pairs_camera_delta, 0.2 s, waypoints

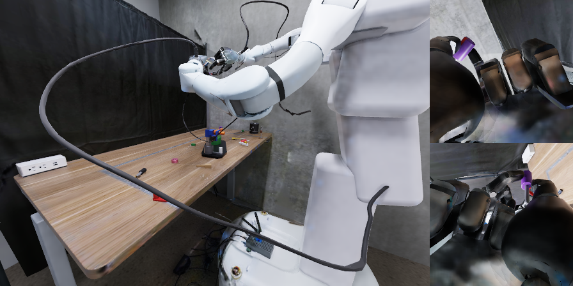R -12 -396 852, -82 56 12, 31 25 92, 35, tips -24 -139 245, -23 -186 246, -5 -143 145, 21 -138 143, 37 -147 131. L -40 -376 860, 15 23 96, -36 -89 27, 13, tips -39 155 227, -40 180 226, -20 155 132, 0 156 130, 15 166 116. Camera 294, 0 -97 -26

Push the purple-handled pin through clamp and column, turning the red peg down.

R: position x=-10 y=+7 z=+5 rotation rx=-0.7 ry=-1.8 rz=-0.7 grip=-1 thumb thumb_x=+0 thumb_y=+1 thumb_z=+0 index index_x=+0 index_y=+1 index_z=+0 middle middle_x=+0 middle_y=+0 middle_z=+0 ring ring_x=+0 ring_y=+0 ring_z=+0 | L: position x=+0 y=+0 z=+0 grip=-13 thumb thumb_x=+0 thumb_y=+0 thumb_z=+0 index index_x=+0 index_y=+0 index_z=+0 ring ring_x=+0 ring_y=+0 ring_z=+0
